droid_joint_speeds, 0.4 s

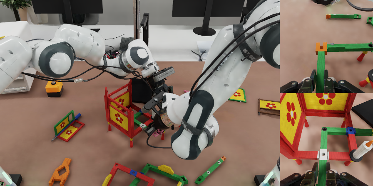R joints 90 24 -14 -150 31 210 -3, 249 -47 80, 44 42 -79, 74 -67 6, 16. L joints -43 63 -10 -59 -40 116 111, 399 -152 81, -52 -49 -70, -68 73 -1, 16. Camera -502 0 817, 81 -1 -59, 0 -100 1

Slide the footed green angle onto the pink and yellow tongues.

[-0.03, 0.03, 0.04, -0.02, -0.03, 0.12, 0.06, 1.00, 0.00, 0.00, 0.01, 0.00, 0.01, 0.00, 0.00, 1.00]
